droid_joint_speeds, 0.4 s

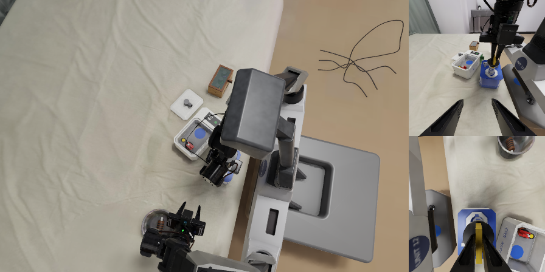R joints 69 131 -108 58 -17 -14, 182 45 176, 1 2 -100, 99 -13 1, 8. L joints 1 90 -50 32 -45 90, 250 214 217, 0 -71 -70, -100 0 1, 44. Camera 207 206 1051, 7 -28 -96, -97 -26 0

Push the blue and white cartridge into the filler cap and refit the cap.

[-0.04, 0.07, 0.20, -0.28, 0.01, -0.05, 1.00, 0.00, 0.00, 0.00, 0.00, 0.00, 0.00, 0.53]
